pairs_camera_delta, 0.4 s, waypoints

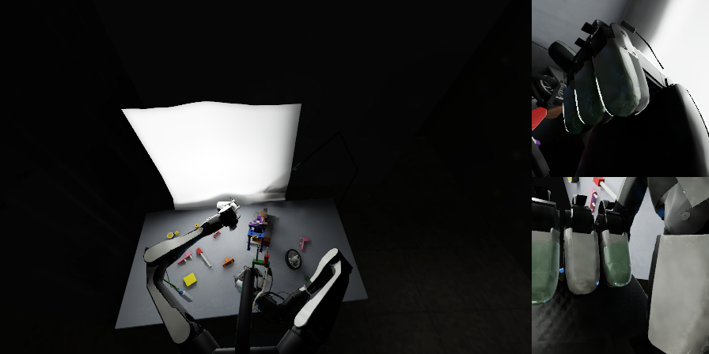R -60 432 998, 5 11 99, 99 13 -7, 9, tips 44 87 62, 47 56 69, 19 76 -1, 32 72 -13, 47 73 -29. L -176 240 1082, 23 77 59, -32 -52 79, 33, tips 14 -101 67, 19 -44 73, 9 -76 -4, 27 -74 -14, 44 -77 -30. Camera 1200, 1 -63 -78

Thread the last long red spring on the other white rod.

R: position x=+0 y=+0 z=+0 grip=-9 thumb thumb_x=+0 thumb_y=+0 thumb_z=+0 index index_x=+0 index_y=+0 index_z=+0 | L: position x=-72 y=+30 z=+90 rotation rx=+6.4 ry=-21.9 rz=-8.3 grip=+7 index index_x=+0 index_y=+0 index_z=+0
